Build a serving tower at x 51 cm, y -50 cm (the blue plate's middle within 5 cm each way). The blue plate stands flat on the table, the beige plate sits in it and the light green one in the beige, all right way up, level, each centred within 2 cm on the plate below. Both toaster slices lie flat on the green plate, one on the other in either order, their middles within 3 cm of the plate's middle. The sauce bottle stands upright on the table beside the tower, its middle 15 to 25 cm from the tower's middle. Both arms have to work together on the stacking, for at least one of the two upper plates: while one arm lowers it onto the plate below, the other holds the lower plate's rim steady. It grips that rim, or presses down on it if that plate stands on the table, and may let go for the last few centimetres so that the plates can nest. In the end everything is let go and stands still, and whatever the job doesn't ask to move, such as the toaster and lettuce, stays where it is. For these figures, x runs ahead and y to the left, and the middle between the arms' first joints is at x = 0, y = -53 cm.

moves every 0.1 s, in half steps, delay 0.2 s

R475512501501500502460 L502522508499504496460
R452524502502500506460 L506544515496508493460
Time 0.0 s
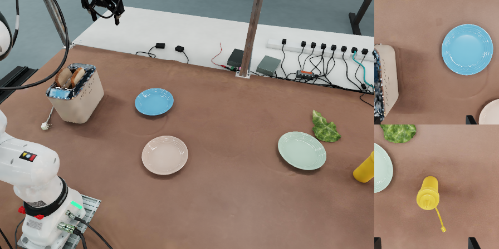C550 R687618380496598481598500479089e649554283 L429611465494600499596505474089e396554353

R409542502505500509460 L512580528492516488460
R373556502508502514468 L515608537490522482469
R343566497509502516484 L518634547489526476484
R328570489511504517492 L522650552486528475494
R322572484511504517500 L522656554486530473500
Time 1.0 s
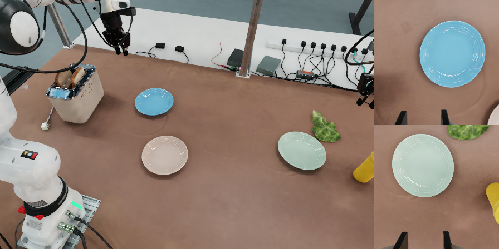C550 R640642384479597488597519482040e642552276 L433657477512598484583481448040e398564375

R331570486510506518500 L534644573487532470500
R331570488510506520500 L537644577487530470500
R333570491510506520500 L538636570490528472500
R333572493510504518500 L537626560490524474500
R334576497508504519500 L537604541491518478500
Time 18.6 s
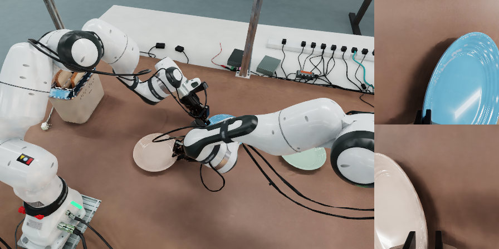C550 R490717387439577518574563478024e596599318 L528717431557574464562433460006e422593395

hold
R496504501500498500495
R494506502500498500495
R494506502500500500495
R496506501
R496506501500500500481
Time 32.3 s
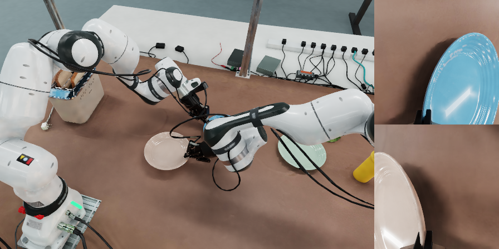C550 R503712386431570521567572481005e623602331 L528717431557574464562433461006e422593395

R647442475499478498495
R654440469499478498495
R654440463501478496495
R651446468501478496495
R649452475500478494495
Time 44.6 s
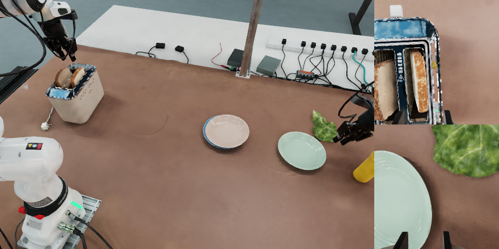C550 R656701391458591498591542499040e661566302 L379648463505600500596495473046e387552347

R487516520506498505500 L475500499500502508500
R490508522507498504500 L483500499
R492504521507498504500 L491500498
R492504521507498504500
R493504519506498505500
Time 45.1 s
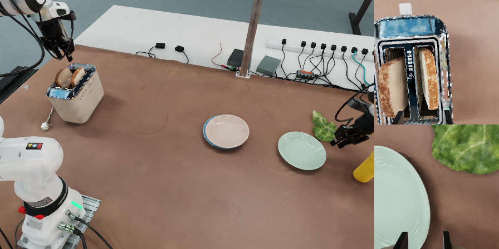C550 R655704391458591498591542499040e662567303 L375648463500600500596500472046e387552347

R496506514
R499504511
R501502510
R502500508
R502500506
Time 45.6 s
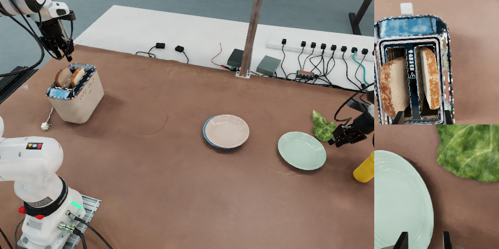C550 R653705393456590500590544501040e662568304 L375648463500600500596500472046e387552347

R502498501
R499498498
R499498496
R499498496
R499498496
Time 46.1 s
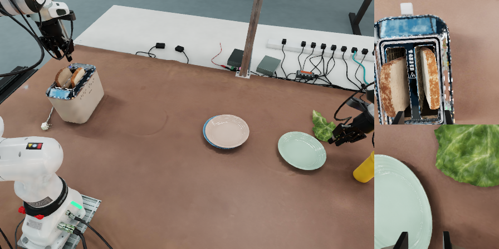C550 R654705394456590500590544501040e662568305 L375648463500600500596500472046e387552347

R499498496
R499498496
R499498496
R499498496
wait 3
R476498505501502504460
R451498510500506508460
R410498519502508514460
R378500526501510518477
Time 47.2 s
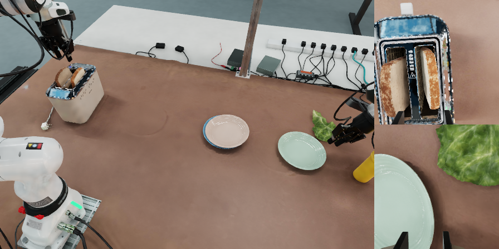C550 R652704394454589501589546500023e661568305 L375648463500600500596500472046e387552347

R352504529502514520493
R341508533502518522500
R336512536502520522500
R335512534502522522500
R335512534501522523500
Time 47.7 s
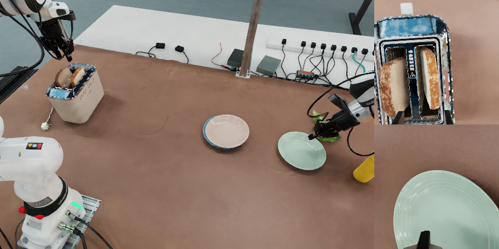C550 R624702401441580506580560495000e658570308 L375648463500600500596500472046e387552347

R337512536501522523500
R346510535501520523500
R356508541502520522500
R381510542503516518500
R405514539504512513500
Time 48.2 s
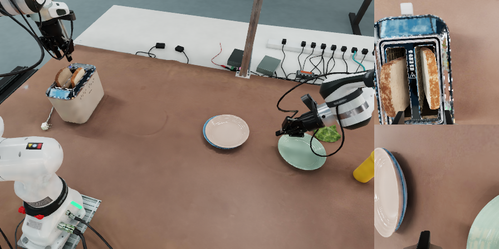C550 R592702406429569514568572486000e655575314 L375648463500600500596500472046e387552347

R435520534503510510500
R455522530504508505500
R466526527503506503500
R471526523
R473526521
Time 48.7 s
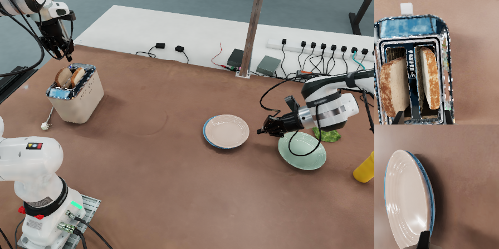C550 R578705410425564517562577484000e654580320 L375648463500600500596500472046e387552347

R473524521
R478520519
R482516518
R486512517
R488510514
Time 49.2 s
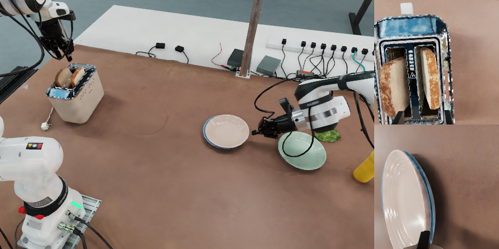C550 R574708411425564517562577484000e653584323 L375648463500600500596500472046e387552347

R488510514
R488510514
R488512514
R488512514
R488512514
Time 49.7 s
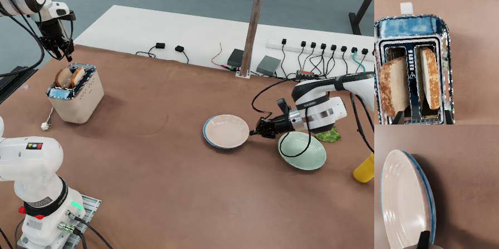C550 R572709412425564517562577484000e652586324 L375648463500600500596500472046e387552347

R486512515
R489510514
R491508513
R495506512
R497504511
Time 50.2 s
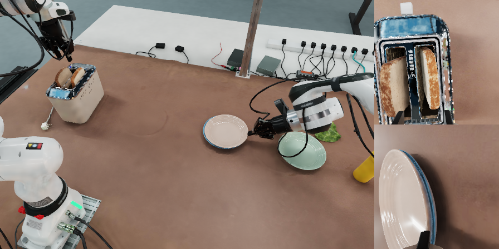C550 R570711412425564517562577484000e652587325 L375648463500600500596500472046e387552347

R498502509
R497502505
hold
hold
hold
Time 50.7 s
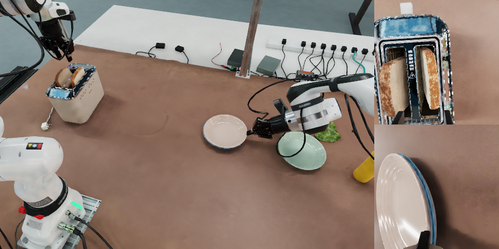C550 R569711413426564519562577484000e652588326 L375648463500600500596500472046e387552347

hold
hold
hold
hold
hold
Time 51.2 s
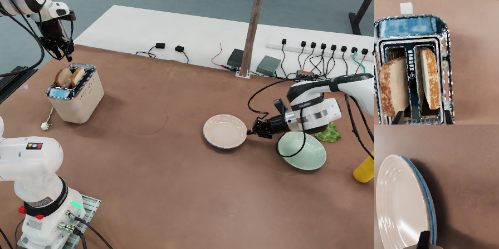C550 R570711414426564520562577484000e653588325 L375648463500600500596500472046e387552347

hold
R521484492
R540468486
R579458477498496494540
R608450464497492488540
R644452445496486480540
R668458433494482473526
R682464423491482469513
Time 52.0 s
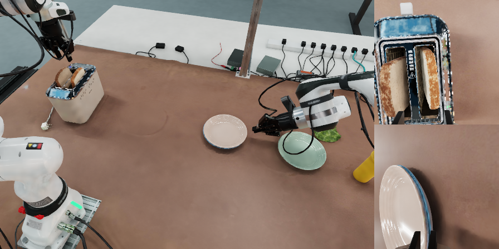C550 R582707415426564521563576486027e656584322 L375648463500600500596500472046e387552347

R685468422488482468500
R683468421486482467500
R682468423486484467500
R680468426488484466500
R678468426488486466500
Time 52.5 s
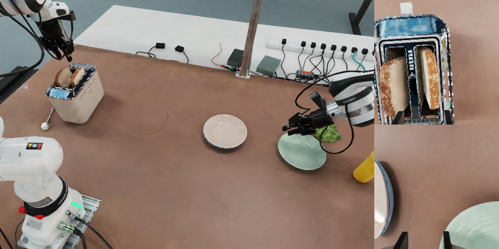C550 R615702407436576512576565493040e660573311 L375648463500600500596500472046e387552347

R671470428488486468500
R661470431487488470500
R632478438488490474500
R609484447489490478500
R572502456490492482500
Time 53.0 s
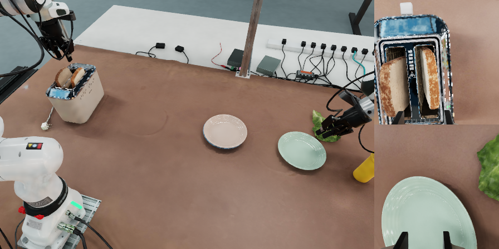C550 R646699399449586505586552499040e662568305 L375648463500600500596500472046e387552347

R545518464492492486500
R521528471493494490500
R507538473493494490500
R506532477493496492500
R508524483495496491500
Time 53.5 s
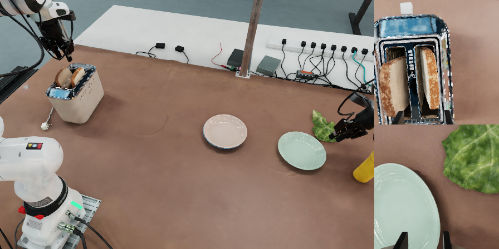C550 R653702396452588502588548500040e663568304 L375648463500600500596500472046e387552347

R512512484495498491500
R515504487497498490500
R517500487497498490500
R517500487497498490500
R512500486495500491500
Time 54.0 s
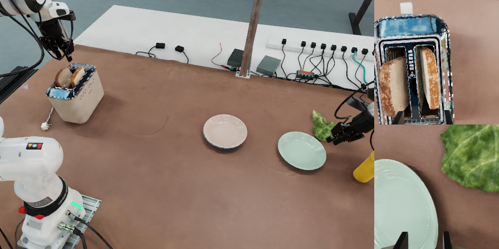C550 R653705395453588501588547501040e663569305 L375648463500600500596500472046e387552347

R509498489496500493500
R503494491
R500492494
R500492494
R501494496
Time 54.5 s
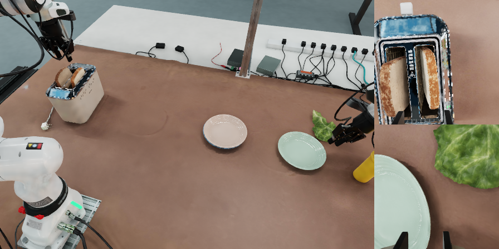C550 R654705394456590499590544501040e662569305 L375648463500600500596500472046e387552347

R501498496
hold
hold
hold
hold
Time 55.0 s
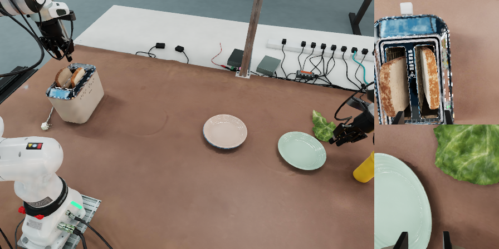C550 R654704393457590499590543501040e662568304 L375648463500600500596500472046e387552347

hold
R492520502 L504522507500498500500
R484536503 L510542512500496500500
R476554503501500502492 L516572518500492500500
R471568507502500501492 L518594524498492501500
R469566509502500501492 L516598525498492501500
R470560511 L511592524
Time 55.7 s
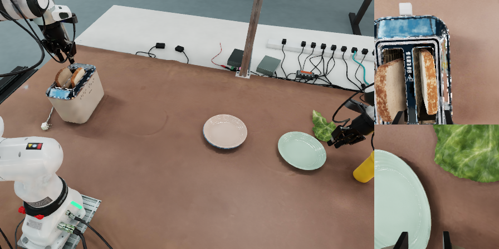C550 R653709392457590499590543501032e662569306 L377654464500600501597500475046e387552348

R474548512 L504578522
R477538513 L501568516
R483526513 L498556513
R488516514504502505500 L499552511
R489512514504502505500 L499538511
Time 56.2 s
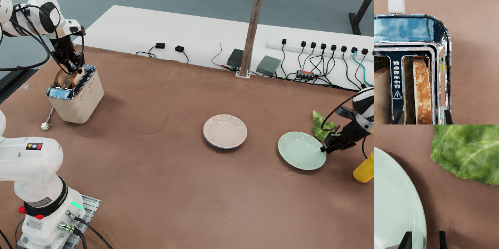C550 R649717392458591498591542501032e662572310 L379667466500600501597500477046e387554354

R490508515504502505500 L499526511
R490508515504502505500 L499516511
R490508515504502505500 L499512511
R489508514502502506500 L498512509
R493506512 L498510509
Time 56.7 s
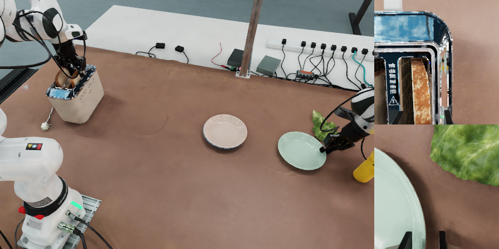C550 R649717392458591499591542501032e662573310 L379670466500600501597500477046e387554356

R497504511 L498508509
R501500510 L498504509
R502498508 L498500509
R501498504 L498496507
R500496500 L497496505
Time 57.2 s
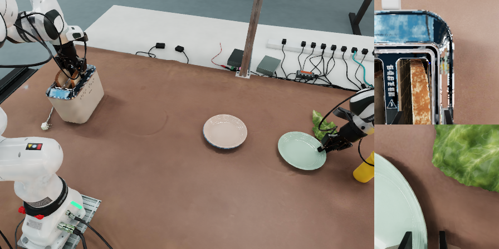C550 R648718394456590500590544500032e663574311 L379672466500600500597500477046e387555358

R499498496500498500468 L498496501500500500486
R498498494500498500468 L497498497498500501486
R498498494500500500469 L499500496498500501460
R500498494498500501485 L498500494498500501468
R501500496498500501490 L493478498498500501470
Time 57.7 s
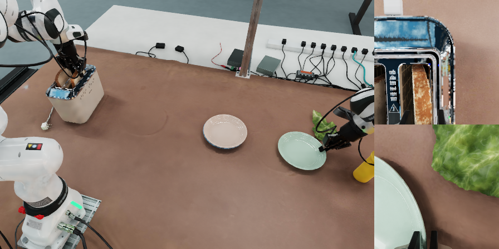C550 R648718394456590500590544501010e663575311 L379672468500600501597500477030e387555358

R501500496500500500490 L491458497498500501482
R503500495500500500491 L491430498498500501485
R503500495 L491406498500500500486
R501492496498498509491 L493376496502502499486
R499484496499498517491 L494354493
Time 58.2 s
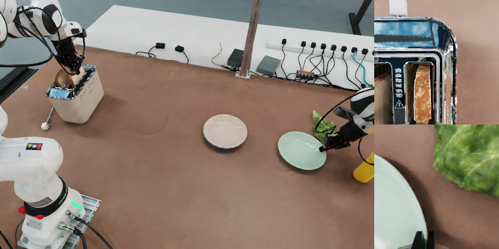C550 R648718394456590500590544501009e664575311 L378666468500600498597500478014e387555357

R495478497499496525491 L493354492
R491474505498494530491 L493366490
R481476512500494534492 L493400490
R470480519500494534493 L493430492
R467488522500494529494 L493462492
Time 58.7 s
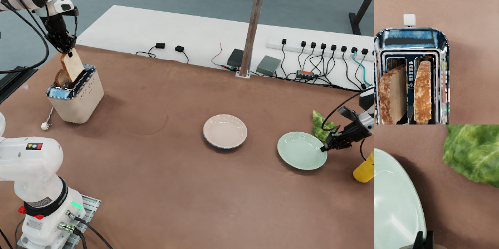C550 R647713392443582498582557502006e667575310 L378642468500600499597500478014e387553351

R468492524501496525495 L493480492
R477496521501496516495 L493490492
R485498519501498510495 L493492492
R492498515 L493492492
R495496512 L493492492
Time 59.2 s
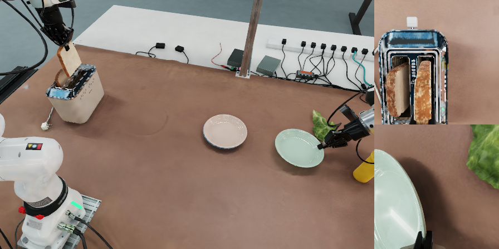C550 R642712394433574496574567504005e672579312 L377638468500600499597500478014e387552350

R497496509 L496492493
R497496509 L498492492
R497496509 L498494494
R498500507 L500498494
L501500496
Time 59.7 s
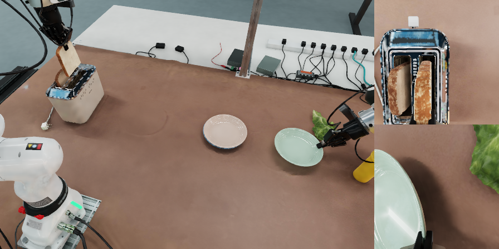C550 R642712395432573496573568504005e672580312 L377637468500600500597500477014e387552350

L501504496
L501506498
L501506498
L501504498
hold
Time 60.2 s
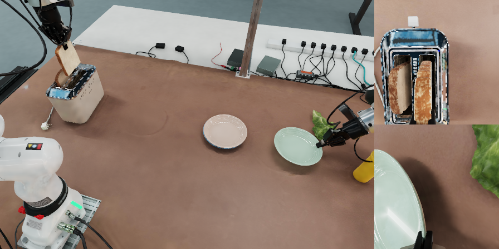C550 R642712396432573496573568504005e672581313 L377637467500600500597500477014e387552349

hold
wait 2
R480486504 L525502495500500492490
R461474508 L549506490497500482490
R428454517 L592512479492500467490
R404440522 L624514469489502455490
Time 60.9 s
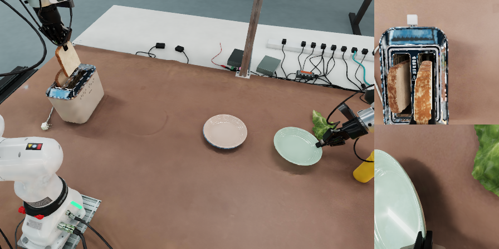C550 R640711396431572496572569505005e671580313 L378638467502600499597498477014e387552349

R377436528498506494495 L651518461485502448490
R359438530497510490495 L667522457483504444490
R346458529496516487495 L674526454483504442490
R343476526495522485495 L676532454483504442490
R344494521495526485495 L674538454483504444490
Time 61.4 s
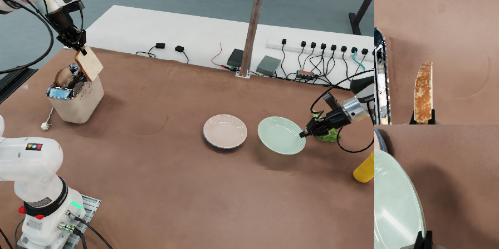C550 R616700404429570498570571504005e664577314 L404641460533594491591466477014e388552349

R347504520495528485495 L673544457484504446490
R354506521496528487495 L672550459485502450490
R357506524496528487495 L669556464486502452490
R374508525497526488495 L666564469487500456490
R388510525497524490495 L665570472487500458490
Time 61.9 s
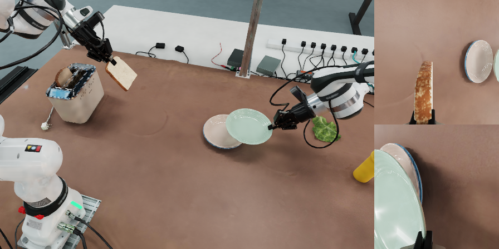C550 R584698410433574506574567493005e652576316 L435648450562576482573435479014e390553351

R418516526500520494495 L663576474487500462490
R442522528501516496495 L663580474487500464490
R468540524501512496495 L660586476488500468490
R485554521499510498495 L660590476491500469490
R495556518499508498495 L654592477490500472490
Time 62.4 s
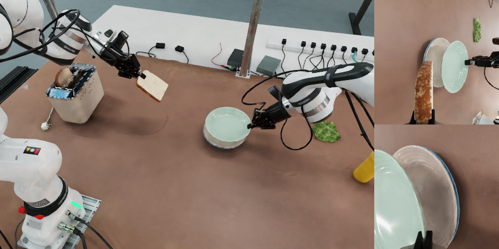C550 R567700412436576511575564486005e643578319 L465660441578558476555418483014e394556359

R499552517499508498495 L650592478490500474490
R499542517501506498495 L633584485491500478490
R498534515503504497495 L621572491492500479490
R498522513505502496495 L595554505493498483490
R498514513505502496495 L577540513496498487490
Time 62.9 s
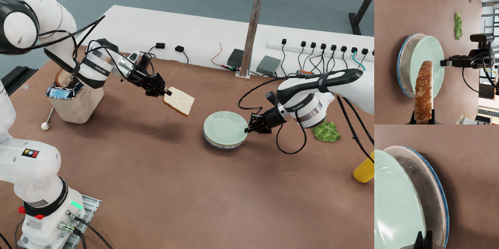C550 R567708413436576511574565482005e643583323 L489675433585545473542411486014e399561371

R497510511505502496495 L554524519497496490490
R497506511505502496495 L538512522498496492490
R497506511505502494495 L529506521498496494490
R497506509505502494495 L527504519
R498506507 L526504517
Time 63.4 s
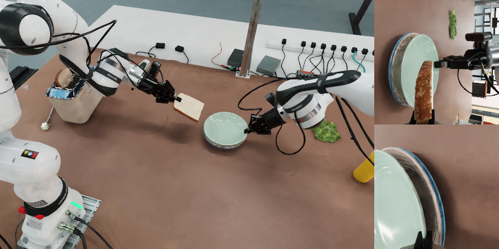C550 R567709413436576512574565483005e643584324 L496680432587541472539409487014e402566377

R499506504 L526504517
R501506504 L523508514
R503502503 L515508510
L508508506
L503504503
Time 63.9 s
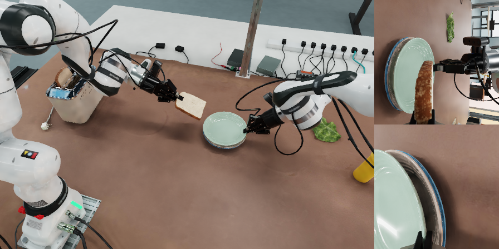C550 R567710414438577513576563484005e642584324 L499680434588539473537408488014e403567378

hold
L498496501
L498494499
L497496497
L497496497
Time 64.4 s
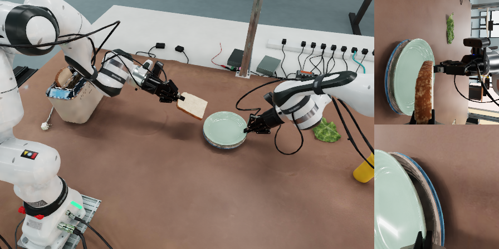C550 R567710415438577513576563483005e642584324 L499681435588539473537408488014e403568380

L497496497
L497496497
L497496497
L497496497
L497496497
L497496497
L497496497
L497498497
L496498495
L496500495
L496502495
L497502497
hold
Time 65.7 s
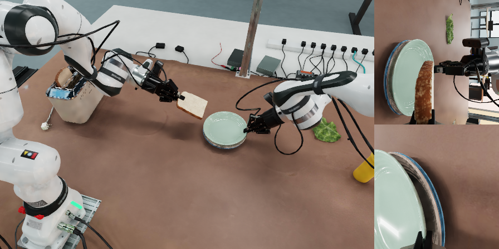C550 R567710415438577513576563483005e642584324 L499680435588539473537408488014e403568379

hold
hold
hold
R506500498497500482514
R510498499494498464505
R513496500491498448511
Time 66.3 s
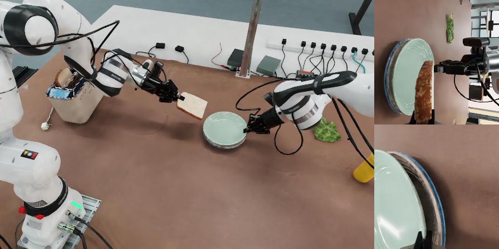C550 R567710414438578513576563482005e639584323 L499680434588539473537408488014e403567379

R513490502491498440500
R511490503495498456500 L521506494
R513494502498498471500 L544510487
R518500505500496485500 L586520474
R526506505500496492500 L620532462
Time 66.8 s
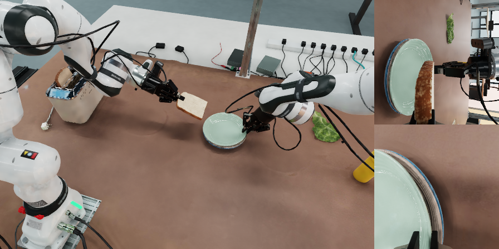C550 R565709414461592508589540479016e627581320 L500680434588539473537408488014e405568379

R537490504500498494500 L646544457
R542472502500498494500 L660552457
R549454496 L650554472
R557440489 L637556484
R574446482496500499540 L612566496
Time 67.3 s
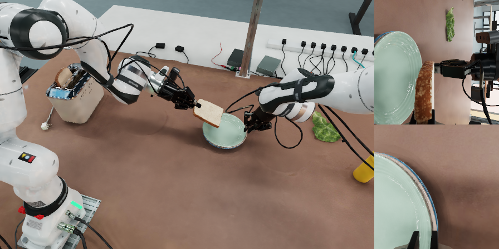C550 R570707415462592507590538479016e627579318 L522684424587541473539409488014e412571380

R592458473490504501540 L591576504
R623470465479510506540 L569578509
R645478463472514510540 L554576513
R664478464467518516540 L542566515
R673478465464522519533 L534556517
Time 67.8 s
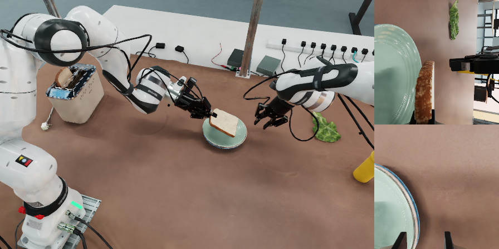C550 R587699413461592501588538470056e634574315 L535695420587541473539409489014e420578384

R672474470465524521520 L529538514
R668472475465524523507 L527526513
R662472483466524525500 L527518513
R659476488464526525500 L524514512
R659482494463526523500 L524514510501500498522
